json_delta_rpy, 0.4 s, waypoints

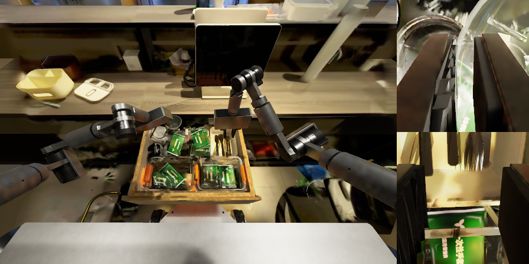R 524 -150 22, 0 -9 -100, 0 -100 9, 31. L 583 164 31, 46 -21 -86, 21 -92 34, 7. Base. Head 0 57. Camera 174 -1 585, 54 0 -84, 0 -100 0

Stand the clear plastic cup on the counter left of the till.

{"right": {"position": {"x": 0.1, "y": -0.3, "z": 0.3}, "grip": 0.41}, "left": {"position": {"x": 12.7, "y": -0.5, "z": 45.0}, "rotation": {"roll": -1.2, "pitch": -0.9, "yaw": -0.6}, "grip": 0.06}, "base": {"forward": 0.0, "left": 0.0, "turn_left": -0.1}, "head": {"pan": 0.0, "tilt": -0.1}}
